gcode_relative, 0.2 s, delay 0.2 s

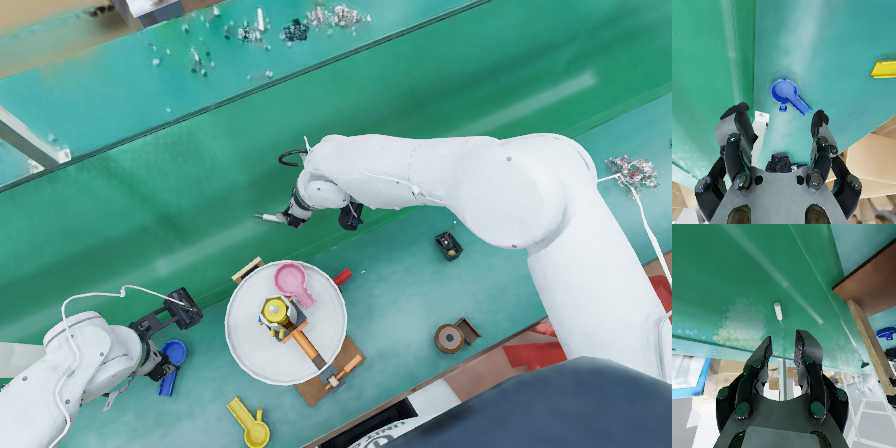R 534 -42 96, 22 31 -93, -77 64 3, 30. L 383 299 95, 6 -1 -100, -97 -24 -5, 78. Camera 216 4 910, 29 -14 -95, -44 -90 0

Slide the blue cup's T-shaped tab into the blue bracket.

T1 G91 G1 X7.2 Y3.0 Z-8.4 A0.4 B-1.0 C0.8 S31.0
T2 G91 G1 X0.4 Y1.0 Z-5.3 A1.5 B0.9 C-0.4 S78.9
